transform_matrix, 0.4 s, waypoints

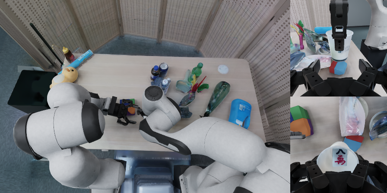R 299 36 165, -1 0 -100, -10 -99 0, 61. L 307 113 147, -10 -96 -27, -99 10 0, 80. Camera 39 54 1104, 37 2 -93, 8 -100 1
right matrix: 0.995 -0.104 -0.005 0.299 -0.104 -0.995 0.004 0.036 -0.006 -0.003 -1.000 0.165; gripper: 0.061
left matrix: -0.025 -0.995 -0.098 0.307 -0.270 0.101 -0.958 0.113 0.963 0.003 -0.271 0.147; gripper: 0.080

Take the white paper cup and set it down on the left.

right matrix: 0.995 -0.103 -0.004 0.299 -0.103 -0.995 0.004 0.036 -0.004 -0.004 -1.000 0.165
left matrix: -0.025 -0.995 -0.099 0.300 -0.271 0.102 -0.957 0.048 0.962 0.003 -0.272 0.131
